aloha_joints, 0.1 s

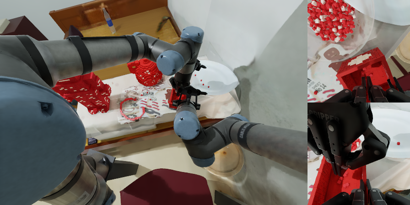R joints 132 -63 123 -185 -115 31, 442 24 69, 68 4 -74, 4 -100 -2, 7. L joints -112 -114 -95 -72 90 1, 473 69 80, -18 8 -98, -39 -92 0, 6. Camera 121 27 654, 42 25 -88, 27 -95 -14
[-1.951, -1.994, -1.659, -1.259, 1.579, 0.015, 0.07, 2.302, -1.105, 2.145, -3.233, -2.003, 0.549, 0.08]

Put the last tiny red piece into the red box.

[-1.955, -2.023, -1.672, -1.225, 1.578, 0.011, 0.02, 2.302, -1.105, 2.145, -3.233, -2.003, 0.549, 0.00]
